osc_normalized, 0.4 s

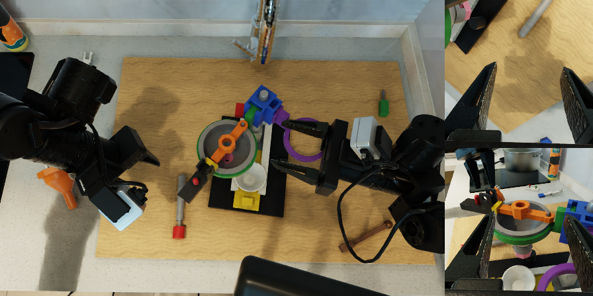R 403 23 217, 2 100 2, 100 -2 -3, 60. L 317 235 170, 16 -37 -91, -72 59 -36, 54. Camera 194 62 706, 34 10 -93, 27 -96 0

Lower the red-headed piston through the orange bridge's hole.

[0.000, 0.000, 0.000, 0.000, 0.000, 0.000, -0.31, -0.269, -0.189, -0.289, 0.604, -0.332, -0.391, -0.09]
